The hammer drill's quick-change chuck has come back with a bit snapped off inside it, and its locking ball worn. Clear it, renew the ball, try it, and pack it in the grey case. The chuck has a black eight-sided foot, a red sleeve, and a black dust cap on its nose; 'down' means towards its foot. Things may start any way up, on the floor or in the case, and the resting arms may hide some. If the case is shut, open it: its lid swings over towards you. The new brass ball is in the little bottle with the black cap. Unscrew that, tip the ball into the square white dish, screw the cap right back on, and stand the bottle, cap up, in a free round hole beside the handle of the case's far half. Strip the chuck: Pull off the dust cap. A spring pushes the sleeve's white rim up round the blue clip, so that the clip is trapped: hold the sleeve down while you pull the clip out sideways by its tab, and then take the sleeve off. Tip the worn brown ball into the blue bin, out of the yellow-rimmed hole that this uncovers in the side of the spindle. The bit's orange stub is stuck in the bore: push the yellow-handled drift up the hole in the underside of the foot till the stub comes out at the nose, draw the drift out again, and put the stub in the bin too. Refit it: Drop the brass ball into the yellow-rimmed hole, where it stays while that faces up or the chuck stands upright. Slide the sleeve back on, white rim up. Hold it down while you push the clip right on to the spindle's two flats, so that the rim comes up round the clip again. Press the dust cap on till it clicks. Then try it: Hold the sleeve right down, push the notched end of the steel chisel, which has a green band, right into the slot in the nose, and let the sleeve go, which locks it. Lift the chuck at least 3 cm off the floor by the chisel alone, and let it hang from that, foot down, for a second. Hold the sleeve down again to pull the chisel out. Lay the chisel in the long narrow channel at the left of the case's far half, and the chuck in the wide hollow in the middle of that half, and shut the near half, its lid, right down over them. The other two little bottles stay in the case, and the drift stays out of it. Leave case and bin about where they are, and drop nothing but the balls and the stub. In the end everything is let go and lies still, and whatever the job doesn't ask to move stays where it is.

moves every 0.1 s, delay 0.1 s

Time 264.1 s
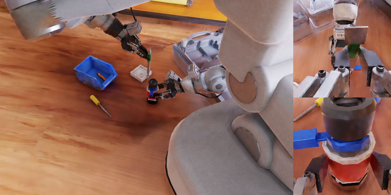C548 R505703437415549520523500597052e642611429 L506650435573567487483499402014e446560364

R500503500 L505507506500500498490
R500503500 L505506504500500498490e500498512
R500503500 L505504503e499495511
R500503500 L503504503500501499490
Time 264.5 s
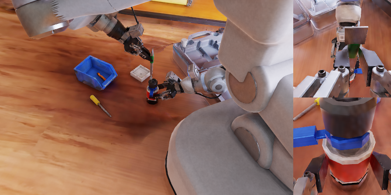C548 R505703438415549520523500597052e641611429 L508652436574566487483500402014e447561367

R500503500 L505504505
R500502500 L504504504500500498490
L502502502
Le499496504
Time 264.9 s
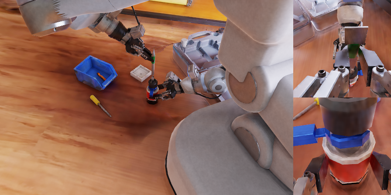C548 R505704438415549520523500597052e641611429 L509654438575564486482500402014e447562370

Le499495504
hold
L500498501
L500498501
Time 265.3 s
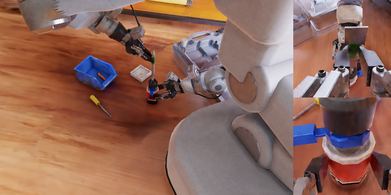C548 R505704438415549520523500597052e641611429 L509654437575564486482500402014e447561371

L500498501
L500498501
L500498501
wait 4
L501503501
L501505501
L501508500
L500510499
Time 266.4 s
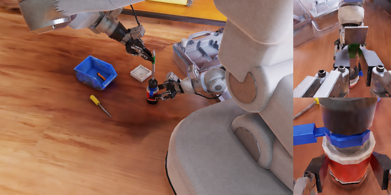C548 R505704438415549520523500597052e641612429 L509655438576564487482501402014e447561371

L500507499e500497507
L500507500e500496508
L499507501
L500506501
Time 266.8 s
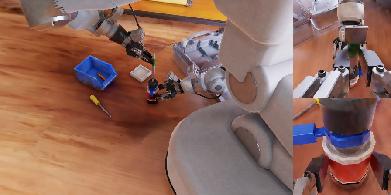C548 R505704438415549520523500597052e641612429 L509658438576564486482500402014e447561373

L500503500
hold
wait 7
R500501500 L500506500
R500502500 L499512500
